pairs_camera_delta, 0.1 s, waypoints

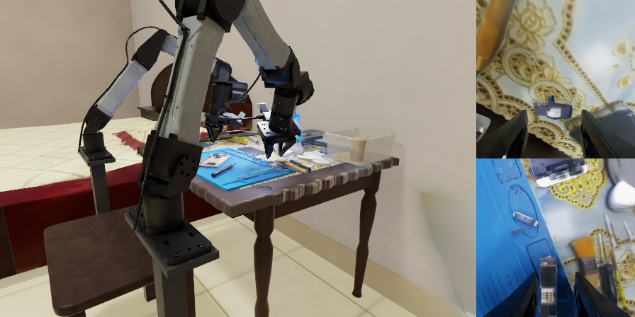R 101 -16 818, -8 75 66, 96 -12 25, 36. L -90 -79 1088, -14 95 28, -8 27 -96, 49. Camera 241, 0 -96 -27

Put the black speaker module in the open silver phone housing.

R: position x=-5 y=+38 z=-3 rotation rx=-3.8 ry=-0.5 rz=+3.3 grip=-1 | L: position x=-1 y=+23 z=+5 rotation rx=+0.3 ry=+0.3 rz=+2.7 grip=+1
